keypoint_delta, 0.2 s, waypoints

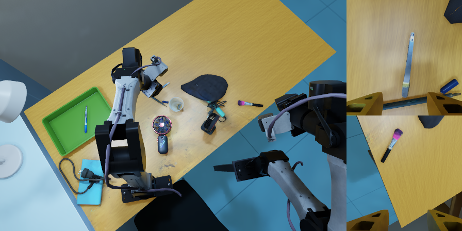R 322 607 181, -6 87 49, -43 -47 78, 32. L -88 783 338, 31 90 30, 73 -2 -69, 36. Camera 868, -1 97 26, 100 1 0

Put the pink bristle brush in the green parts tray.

R500500500500500500500500500 L540497508511496487515495504
